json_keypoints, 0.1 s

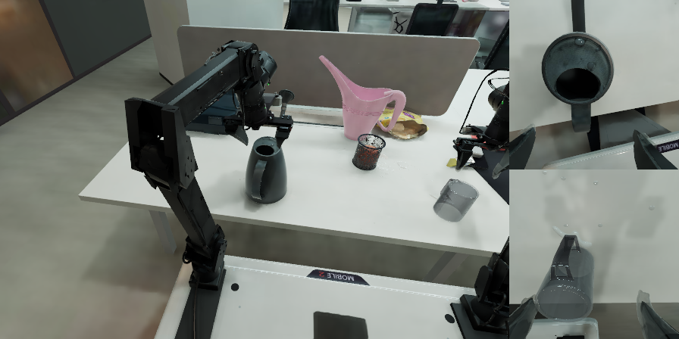R 345 -382 140, -10 0 -100, -6 -100 0, 88. L 267 209 218, 25 -15 -96, -19 -98 11, 87. Camera -307 144 622, 75 11 -65, 15 -99 0
{"right": {"points": [356.2, -382.2, 259.8, 348.0, -328.0, 140.3, 341.3, -435.3, 140.4]}, "left": {"points": [236.5, 227.5, 332.8, 256.3, 157.0, 223.8, 277.0, 261.0, 212.5]}}

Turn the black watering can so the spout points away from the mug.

{"right": {"points": [356.2, -382.2, 259.6, 347.9, -328.0, 140.1, 341.2, -435.3, 140.3]}, "left": {"points": [233.8, 235.7, 337.4, 255.2, 164.6, 228.9, 276.1, 269.7, 217.6]}}
